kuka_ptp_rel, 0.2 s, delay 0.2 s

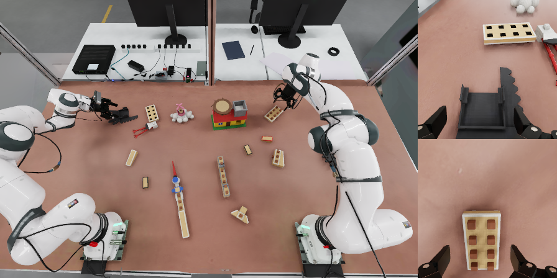R joints 11 62 -18 -54 29 102 38, 731 -452 66, -18 19 -97, -72 -69 0, 83. L joints 47 57 -34 -86 -20 129 112, 698 624 50, 20 -68 -71, -96 -28 0, 88. Camera 1 -1 1046, 44 1 -90, 1 -100 -1

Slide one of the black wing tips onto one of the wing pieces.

R: PTP_REL {A1 0.34, A2 0.83, A3 0.19, A4 -1.05, A5 0.34, A6 1.77, A7 -0.34}
R: GRIP(83.6)
L: PTP_REL {A1 -1.28, A2 0.67, A3 0.12, A4 -0.61, A5 -0.16, A6 2.13, A7 -0.16}
L: GRIP(89.0)
